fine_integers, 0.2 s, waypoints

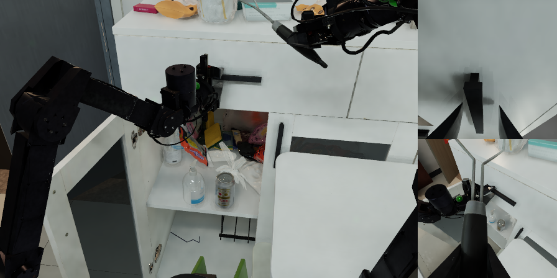R 318 -160 384, 59 61 -53, 66 -74 -12, 28. L 513 -9 213, 92 -38 0, 0 -1 100, 39. Camera -338 -70 609, 82 9 -56, 11 -99 0
31756,-15954,38381,-22835,-7882,-11919,2840,51338,-886,21328,13733,9099,9224,3909

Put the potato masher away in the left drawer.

31882,-15204,38994,-22174,-8373,-11764,0,51988,-843,21137,13782,9224,9162,0
